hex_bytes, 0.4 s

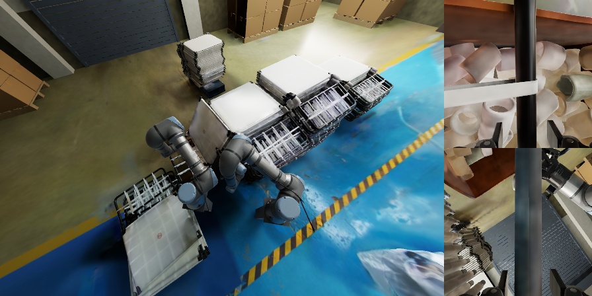R -98 976 574, -62 14 77, -69 -56 -46, 46. L -462 1232 754, 25 95 17, 81 -30 51, 50. Camera 1592, -6 86 51, 100 7 0

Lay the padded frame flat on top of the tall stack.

8027FF7E5800800800FF98058037DE7F57F8808FFD
